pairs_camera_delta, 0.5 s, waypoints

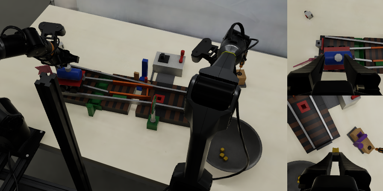R 228 -58 1045, -4 35 94, 66 -69 29, 12. L -277 -120 1105, 12 9 99, 98 15 -13, 40. Camera 960, 0 -63 -78

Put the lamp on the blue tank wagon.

R: position x=-113 y=+3 z=+20 rotation rx=-2.8 ry=-6.7 rz=-4.8 grip=-12 | L: position x=-29 y=-51 z=+58 rotation rx=-9.8 ry=-8.4 rz=-11.5 grip=+5
